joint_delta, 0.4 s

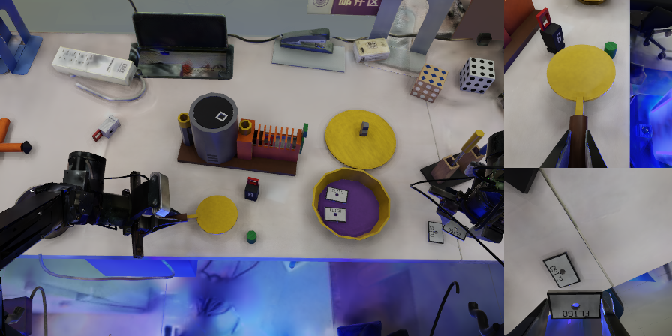R joints -18 95 67 -60 0 12, 276 -399 62, 0 0 -100, -51 -86 0, 43. L joints -4 96 49 -25 52 70, 302 144 59, 11 -80 -58, -99 -14 0, 16. Camera -11 8 840, 47 -2 -88, -2 -100 1

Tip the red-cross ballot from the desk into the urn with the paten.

R610439483457501588494 L419406407666441286484
